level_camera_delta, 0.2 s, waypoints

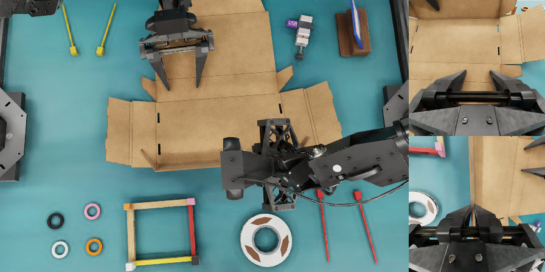R 95 689 98, -32 93 16, -5 -19 98, 3. L -49 750 279, 12 53 -84, -99 2 -12, 56. Camera 766, 0 98 21, 100 0 0

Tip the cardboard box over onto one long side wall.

R499477498477501499497 L498504478500503502499
